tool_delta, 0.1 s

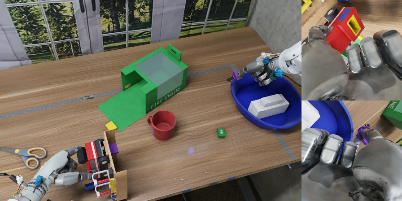R 321 702 655, -61 79 -2, -64 -51 -57, 3, tips -49 -156 228, -49 -169 231, -23 -143 136, -2 -144 133, 17 -151 126. L -176 748 328, 76 64 13, -38 27 88, 47, tips -80 138 221, -87 204 222, -45 148 126, -24 150 123, -4 157 116. Camera 852, 0 79 61, 100 0 0

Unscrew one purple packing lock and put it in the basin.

R508480490503503506497t500500500i500500500 L504501501500501499458t500500500i500500500r500500500
